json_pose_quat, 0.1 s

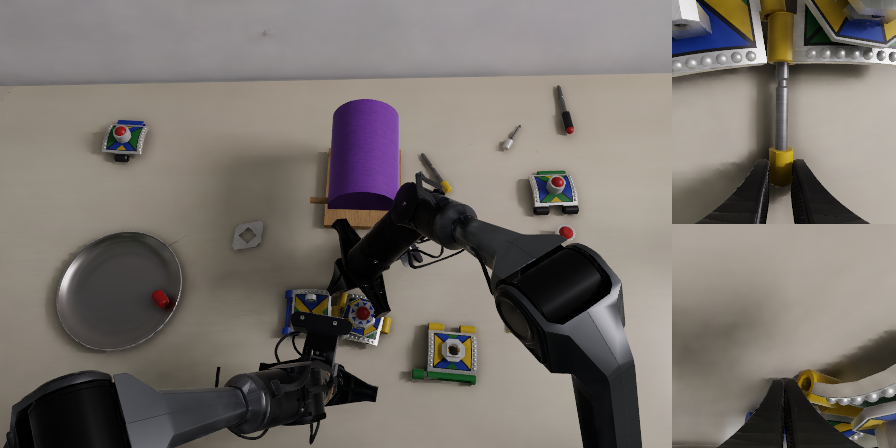R 298 22 17, -22 52 -82, -92 -40 -1, 0. L 159 39 18, 24 -9 -97, -20 -98 4, 12. Camera 10 -1 872, 43 3 -90, 1 -100 -3
{"right": {"position": [0.298, 0.022, 0.017], "rotation": [0.165, -0.800, 0.521, 0.248], "gripper": 0.000}, "left": {"position": [0.159, 0.039, 0.018], "rotation": [0.033, 0.987, -0.098, 0.124], "gripper": 0.012}}

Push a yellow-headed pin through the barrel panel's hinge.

{"left": {"position": [0.165, 0.034, 0.020], "rotation": [-0.046, 0.985, -0.103, 0.131], "gripper": 0.000}}
